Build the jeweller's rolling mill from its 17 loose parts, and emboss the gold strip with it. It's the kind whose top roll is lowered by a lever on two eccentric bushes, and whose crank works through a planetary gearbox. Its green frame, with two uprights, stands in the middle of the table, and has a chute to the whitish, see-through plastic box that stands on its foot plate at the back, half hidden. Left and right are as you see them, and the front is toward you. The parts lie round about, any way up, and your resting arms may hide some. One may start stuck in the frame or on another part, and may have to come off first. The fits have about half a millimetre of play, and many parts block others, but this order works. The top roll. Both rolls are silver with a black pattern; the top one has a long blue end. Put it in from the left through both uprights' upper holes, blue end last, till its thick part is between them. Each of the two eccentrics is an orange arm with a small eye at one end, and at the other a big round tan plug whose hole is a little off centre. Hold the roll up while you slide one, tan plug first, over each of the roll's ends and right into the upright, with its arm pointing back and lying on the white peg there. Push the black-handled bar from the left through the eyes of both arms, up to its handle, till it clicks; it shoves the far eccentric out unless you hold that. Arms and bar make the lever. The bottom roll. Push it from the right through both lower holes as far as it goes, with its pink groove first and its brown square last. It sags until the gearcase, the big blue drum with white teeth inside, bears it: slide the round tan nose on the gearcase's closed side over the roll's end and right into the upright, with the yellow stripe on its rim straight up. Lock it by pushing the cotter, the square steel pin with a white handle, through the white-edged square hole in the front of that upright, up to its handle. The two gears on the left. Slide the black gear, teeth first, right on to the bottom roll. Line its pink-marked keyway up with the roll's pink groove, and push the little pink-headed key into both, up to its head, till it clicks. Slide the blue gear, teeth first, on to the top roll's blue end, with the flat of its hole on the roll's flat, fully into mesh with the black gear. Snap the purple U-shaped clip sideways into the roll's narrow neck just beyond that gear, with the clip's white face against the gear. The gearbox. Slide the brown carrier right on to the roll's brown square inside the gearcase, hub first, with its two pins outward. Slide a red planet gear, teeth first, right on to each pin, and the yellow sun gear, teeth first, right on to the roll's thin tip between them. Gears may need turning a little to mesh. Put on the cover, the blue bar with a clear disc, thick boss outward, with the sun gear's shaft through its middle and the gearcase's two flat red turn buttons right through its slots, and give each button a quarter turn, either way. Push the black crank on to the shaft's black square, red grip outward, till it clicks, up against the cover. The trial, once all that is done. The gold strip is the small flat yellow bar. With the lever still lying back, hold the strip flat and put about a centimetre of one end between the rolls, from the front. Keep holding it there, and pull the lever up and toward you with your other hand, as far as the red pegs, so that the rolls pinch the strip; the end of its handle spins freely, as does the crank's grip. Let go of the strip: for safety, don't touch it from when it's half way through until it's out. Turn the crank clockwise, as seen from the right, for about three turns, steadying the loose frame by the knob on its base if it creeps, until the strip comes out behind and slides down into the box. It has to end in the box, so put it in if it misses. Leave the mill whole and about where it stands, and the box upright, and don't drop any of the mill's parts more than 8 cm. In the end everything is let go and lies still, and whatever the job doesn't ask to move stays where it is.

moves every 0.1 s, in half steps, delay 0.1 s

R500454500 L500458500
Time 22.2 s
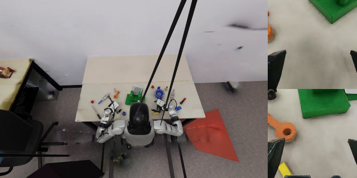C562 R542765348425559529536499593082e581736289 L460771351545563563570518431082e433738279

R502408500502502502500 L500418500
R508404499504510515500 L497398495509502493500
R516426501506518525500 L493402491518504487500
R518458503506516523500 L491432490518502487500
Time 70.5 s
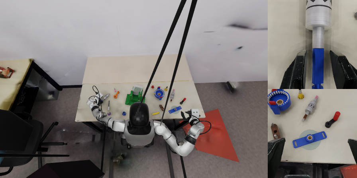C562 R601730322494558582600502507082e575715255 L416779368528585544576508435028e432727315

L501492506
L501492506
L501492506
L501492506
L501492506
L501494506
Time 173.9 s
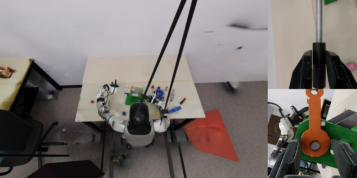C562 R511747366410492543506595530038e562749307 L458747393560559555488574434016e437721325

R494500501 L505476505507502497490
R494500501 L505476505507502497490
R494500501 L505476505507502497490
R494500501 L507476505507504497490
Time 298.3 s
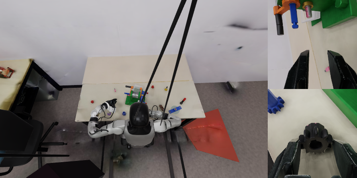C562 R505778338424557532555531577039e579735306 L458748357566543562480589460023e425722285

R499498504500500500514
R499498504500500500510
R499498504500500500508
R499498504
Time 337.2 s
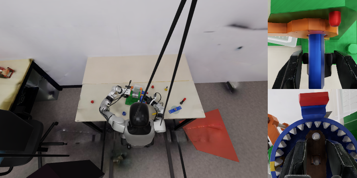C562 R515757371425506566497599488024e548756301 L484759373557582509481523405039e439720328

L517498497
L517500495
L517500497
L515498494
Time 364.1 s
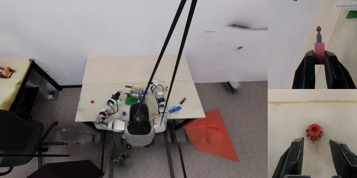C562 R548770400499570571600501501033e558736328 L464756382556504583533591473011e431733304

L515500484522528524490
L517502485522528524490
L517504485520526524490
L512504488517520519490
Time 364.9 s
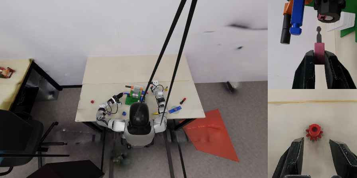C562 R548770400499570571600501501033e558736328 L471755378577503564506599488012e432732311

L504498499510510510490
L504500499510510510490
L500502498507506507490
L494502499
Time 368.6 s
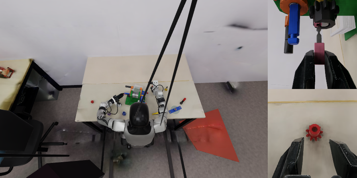C562 R548770400499570571600501501033e558736328 L473755378581499558500600502012e434732313

L502500500
L504502499
L506502499
L509500497
L508498499
L510498500
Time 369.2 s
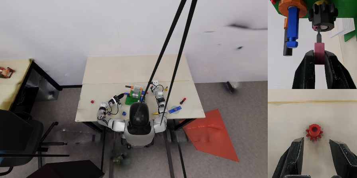C562 R548770400499570571600501501033e558736328 L474755377581499558500600502011e434733312

L506500499
hold
hold
hold
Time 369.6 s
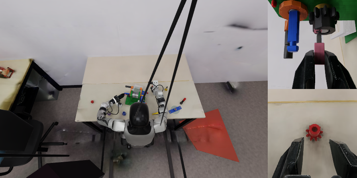C562 R548770400499570571600501501033e558736328 L475755377582499558500600502011e433733312

hold
hold
L502500500
L504500499
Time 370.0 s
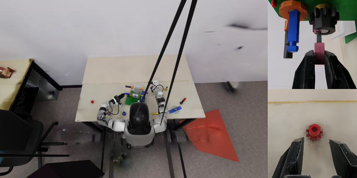C562 R548770400499570571600501501033e558736328 L475755377581498558500600502012e433733312

L511500498
L514500498
L511500498
L511500498
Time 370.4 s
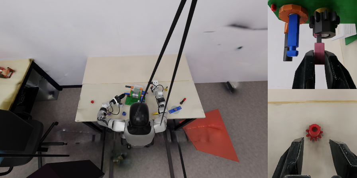C562 R548770400499570571600501501033e558736328 L477755377581498558501600502011e433734311

L513500498
L511500498
L513500496498502500490
L517500495
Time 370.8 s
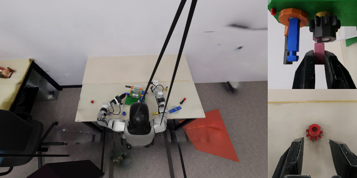C562 R548770400499570571600501501033e558736328 L478755377581498559501600502011e433734310

L515500494
L513498494500504498490
L518498491499508496490
L518498491498508498490
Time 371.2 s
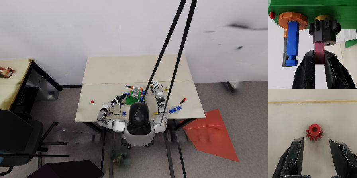C562 R548770400499570571600501501033e558736328 L479755376581499559501600502011e433734310

L518498491500508498490
L518498491500508498490
L518498491500508498490
L518498491500508498490
L518498491500508498490
L518498491500508498490
L518498491500508498490
L518498491500508498490
L518498491500500498490
L518498491498494498490
L518500491498490498490
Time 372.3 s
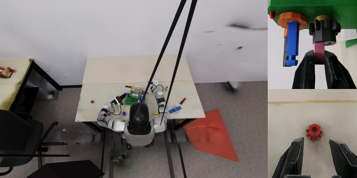C562 R548770400499570571600501501033e558736328 L479755376578498562501600502012e433735308

L518498491498490498490
L518498491500490498490
L518498491500490498490
L518498491
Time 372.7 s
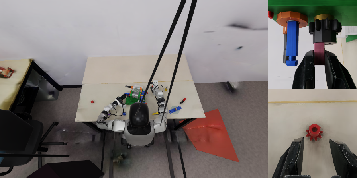C562 R548770400499570571600501501033e558736328 L479755376571498570501600502012e432736304

L518498491
L520498489498506498490
L520498489498506498490
L520498489498508498490
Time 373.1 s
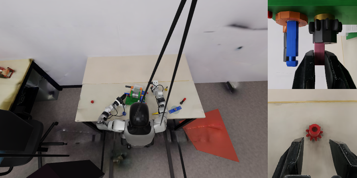C562 R548770400499570571600501501033e558736328 L479755376569498572500600502012e432737303

L520498489500508498490
L518498489500508498490
L518498489500508498490
L511498496500504498490
L502500500500500500490
L504500501500500500514
L504500501500500500514
L504498499500502500511
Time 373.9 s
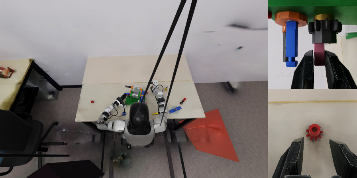C562 R548770400499570571600501501033e558736328 L479755376569499572501600501023e432737303

hold
hold
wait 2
L488498488
L476498476
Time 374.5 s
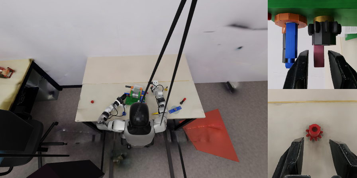C562 R548770400499570571600501501033e558736328 L479755376570499572501600501024e432737302

L467498466
L467496466
L465484468492494486512
L465474468484488477512
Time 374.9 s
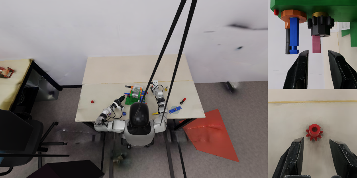C562 R548770400499570571600501501033e558736328 L474756370570500572501600500027e429733298

L469466468477484468507
L472468471475484465500
L476472472475484465500
L481474470475484465500
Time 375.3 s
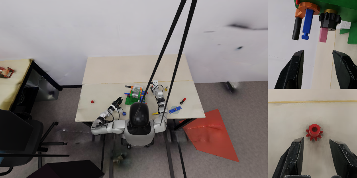C562 R548770400499570571600501501033e558736328 L468751363562499578521597485036e426727290

L491482468474484465500
L499486467474484465500
L512494466474484465500
L521502463474484465500e506502463
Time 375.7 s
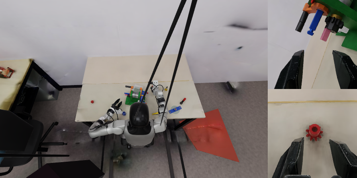C562 R548770400499570571600501501033e558736328 L467749358555500584540588473036e425723285

L533512461473486467500e511518459
L541522460473486467500
L542528458471486469500
L539536452467486470500
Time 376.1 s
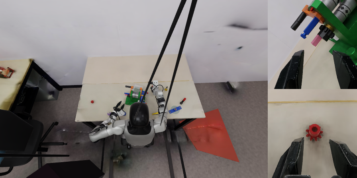C562 R548770400499570571600501501033e558736328 L473750352547502588560573467036e427724278

L528536452464486472500
L520532453464486472500
L510532453462484471500
L504532454462482473500
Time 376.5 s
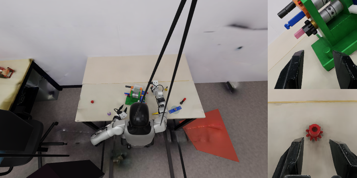C562 R548770400499570571600501501033e558736328 L477756344539513591575552460036e429726272

L495530457462482473500
L489528458462482475500
L485528459462482475500
L484526463464480476500
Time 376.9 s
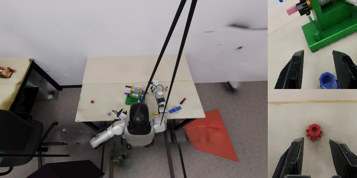C562 R548770400499570571600501501033e558736328 L475761337532529590586532460036e430723268

L488530465466480476500
L491532470467482478500
L494526475474486483500
L497526479480488486500
